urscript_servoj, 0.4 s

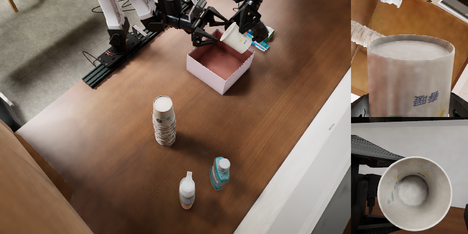R joints 33 84 22 69 19 -3, 360 -84 249, 97 23 9, 23 -97 3, 92. L joints -23 111 62 46 53 -115, 407 -68 249, 25 -97 -2, 45 10 89, 69. Camera 665 -661 871, -30 35 -89, 76 65 0
servoj([0.5761, 1.4643, 0.3784, 1.2063, 0.3263, -0.0593]) # right
rq_move(9) # right
servoj([-0.3983, 1.9363, 1.0891, 0.8061, 0.9232, -2.0104]) # left
rq_move(72) # left

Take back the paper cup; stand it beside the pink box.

servoj([0.5449, 1.5105, 0.4559, 1.2075, 0.2856, -0.0534]) # right
rq_move(10) # right
rq_move(86) # left
